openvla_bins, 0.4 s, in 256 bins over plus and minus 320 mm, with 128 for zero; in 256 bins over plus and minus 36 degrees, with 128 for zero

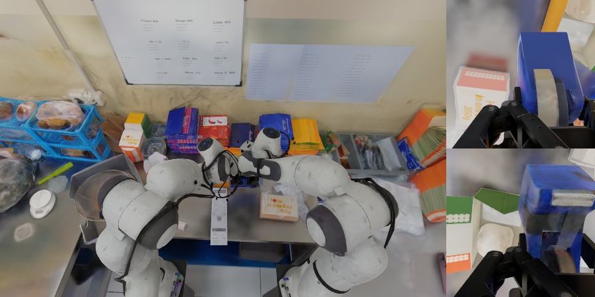R 122 140 1209, -18 58 79, 13 81 -57, 61. L 80 142 1203, 44 47 77, -10 -82 57, 58. Camera 1230, -1 -57 -82

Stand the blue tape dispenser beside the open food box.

128 128 128 128 128 128 247 128 128 127 128 128 128 49
